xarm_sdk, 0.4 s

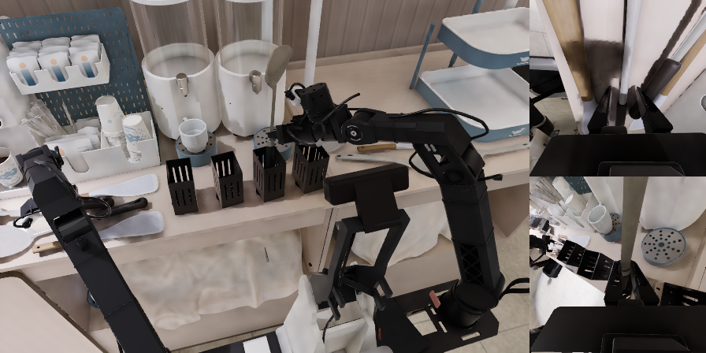R 441 -2 179, 67 52 -53, 39 -85 -35, 16. L 430 508 21, 16 1 -99, 98 11 17, 39. Camera -203 197 769, 65 -18 -74, -26 -96 0
right.set_servo_cartesian([440.7, -2.1, 178.8, -146.6, -50.8, -2.8])
right.set_gripper_position(138)
left.set_servo_cartesian([430.0, 508.1, 20.5, 170.5, 0.2, 96.5])
left.set_gripper_position(329)

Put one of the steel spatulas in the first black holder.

right.set_servo_cartesian([448.3, -5.9, 152.8, -144.3, -47.1, -3.7])
right.set_gripper_position(0)
left.set_servo_cartesian([430.5, 508.7, 16.3, 170.7, 0.3, 96.5])
left.set_gripper_position(0)
